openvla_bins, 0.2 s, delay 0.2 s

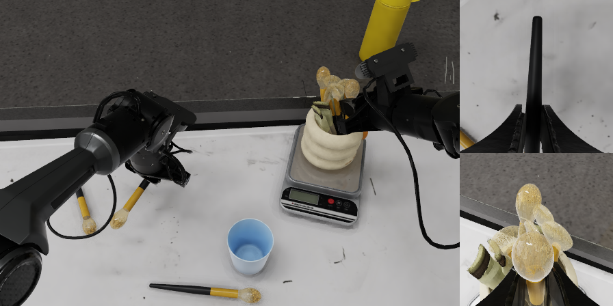R 203 -83 713, -36 -23 90, 89 -39 25, 19. L -139 36 760, -13 38 92, 87 49 -8, 12. Camera 717, 0 -59 -81

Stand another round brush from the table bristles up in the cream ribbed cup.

135 131 110 128 129 128 97 132 127 127 131 130 156 0
